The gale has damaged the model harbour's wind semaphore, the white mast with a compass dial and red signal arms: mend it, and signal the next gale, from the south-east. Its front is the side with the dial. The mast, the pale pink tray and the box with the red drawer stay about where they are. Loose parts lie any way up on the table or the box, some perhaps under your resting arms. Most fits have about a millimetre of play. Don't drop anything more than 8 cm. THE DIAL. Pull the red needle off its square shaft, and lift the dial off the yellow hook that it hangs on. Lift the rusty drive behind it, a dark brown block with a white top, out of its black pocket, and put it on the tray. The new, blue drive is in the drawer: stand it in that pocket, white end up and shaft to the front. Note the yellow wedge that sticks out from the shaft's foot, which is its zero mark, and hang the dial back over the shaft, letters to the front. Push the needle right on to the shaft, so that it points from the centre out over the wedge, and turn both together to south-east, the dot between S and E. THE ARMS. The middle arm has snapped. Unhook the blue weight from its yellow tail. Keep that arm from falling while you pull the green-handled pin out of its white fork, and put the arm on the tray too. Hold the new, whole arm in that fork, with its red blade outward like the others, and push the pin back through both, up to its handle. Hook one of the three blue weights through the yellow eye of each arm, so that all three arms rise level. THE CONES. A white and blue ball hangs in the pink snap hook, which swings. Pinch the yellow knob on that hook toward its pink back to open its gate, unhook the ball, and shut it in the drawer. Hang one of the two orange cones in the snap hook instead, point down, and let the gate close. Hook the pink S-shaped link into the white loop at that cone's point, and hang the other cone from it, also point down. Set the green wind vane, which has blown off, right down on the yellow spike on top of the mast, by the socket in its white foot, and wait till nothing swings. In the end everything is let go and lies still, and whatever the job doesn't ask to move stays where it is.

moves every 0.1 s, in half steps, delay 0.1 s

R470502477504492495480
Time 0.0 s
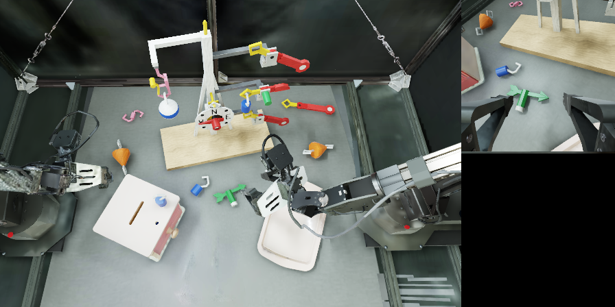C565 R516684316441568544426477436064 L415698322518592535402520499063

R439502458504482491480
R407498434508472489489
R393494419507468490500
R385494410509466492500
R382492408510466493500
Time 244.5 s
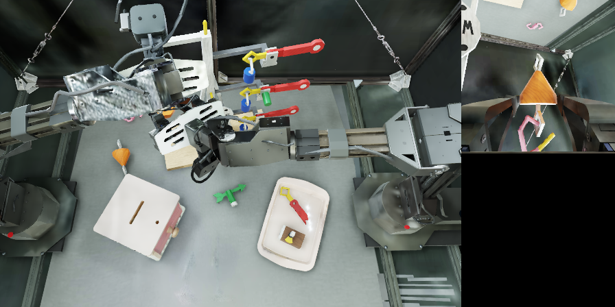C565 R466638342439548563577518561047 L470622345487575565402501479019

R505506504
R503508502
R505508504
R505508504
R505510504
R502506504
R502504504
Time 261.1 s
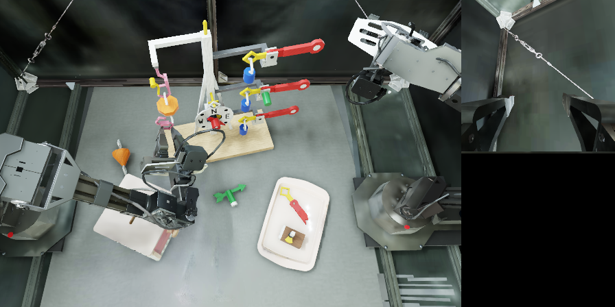C565 R589623381540555573588500452062 L464665345477499597416450480017

L506504502502496494490
L506508502502496494490
L506510502504496495490
L506510502504496495490
L505510504
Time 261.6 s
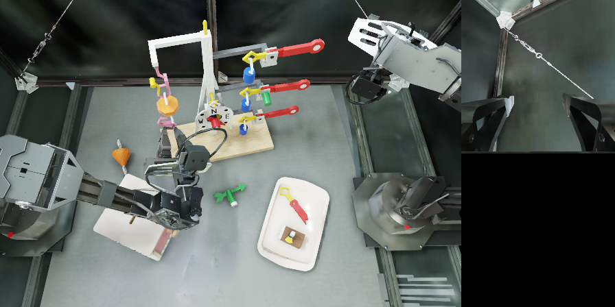C565 R589623381540555573588500452062 L466665345475499597413456477017

L501510506
L498508506
L498508506
L498508506
L498508506
L499506504
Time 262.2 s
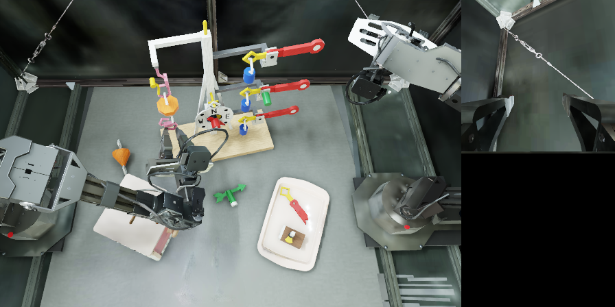C565 R589623381540555573588500452062 L466665345475498597413456477017

L498504503
hold
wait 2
L502500501
L506500502
L507502500
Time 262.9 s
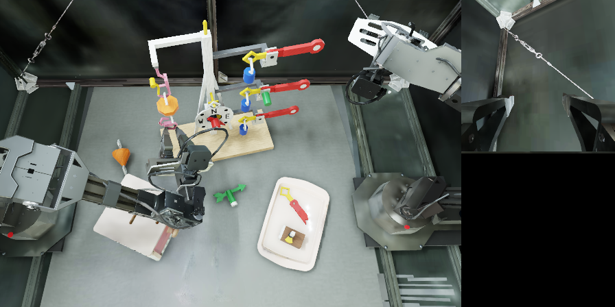C565 R589623381540555573588500452062 L466666345474498597413456476017

L506500502
L506500502500498503490
L509498502
L509498502
L506498502
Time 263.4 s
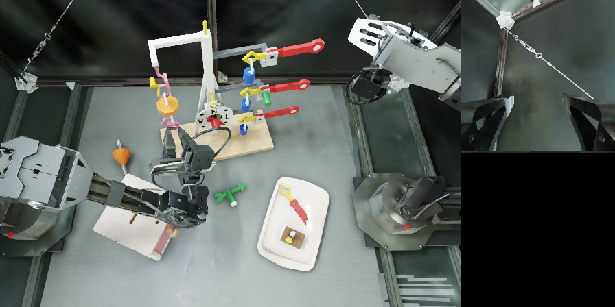C565 R589623381540555573588500452062 L467666346473498596414456475017

L506498502
L509498502
L510500503
L507498500
L506500499
